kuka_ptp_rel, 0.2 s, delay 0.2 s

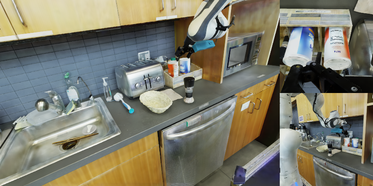R joints 6 3 -8 -133 6 172 -7, 647 -29 220, 56 -1 -83, 2 100 0, 87. Camera -36 613 435, 83 -37 -42, -46 -88 -14

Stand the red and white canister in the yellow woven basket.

PTP_REL {A1 -0.90, A2 -0.03, A3 0.87, A4 -0.06, A5 -0.19, A6 0.04, A7 0.10}
GRIP(86.7)
